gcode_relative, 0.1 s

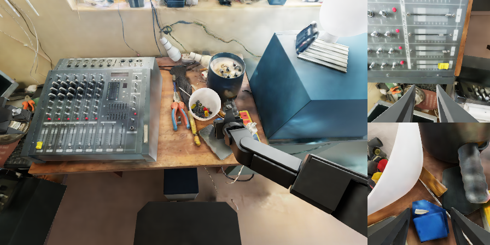R 566 -140 18, 74 8 -67, 16 -99 6, 56. L 447 502 189, 20 -1 -98, -98 -2 -20, 30. Base. Camera 220 24 611, 50 0 -87, 0 -100 0

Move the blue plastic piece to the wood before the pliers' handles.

T1 G91 G1 X0.1 Y0.6 Z0.1 A0.0 B0.0 C0.2 S50.8
T2 G91 G1 X0.0 Y0.0 Z0.0 A0.0 B0.0 C0.0 S31.2
